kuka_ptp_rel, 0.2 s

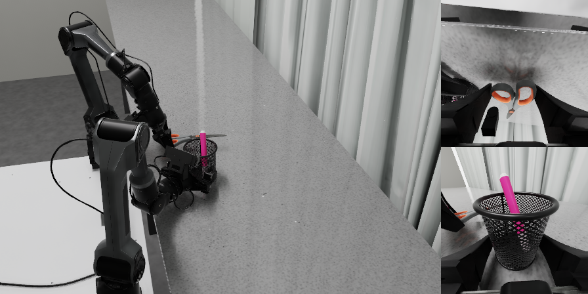R joints 61 99 -21 18 -63 -7, 242 -7 31, 69 69 -22, 71 -71 -1, 83. L joints -55 69 -44 19 54 114, 180 145 40, 36 -9 -93, 3 100 -9, 77. Camera 26 -1061 808, 21 81 -55, 97 -26 0

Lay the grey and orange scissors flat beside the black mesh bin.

R: GRIP(42.1)
L: PTP_REL {A1 0.23, A2 0.35, A3 0.38, A4 -0.08, A5 -0.50, A6 -0.04}
L: GRIP(35.2)
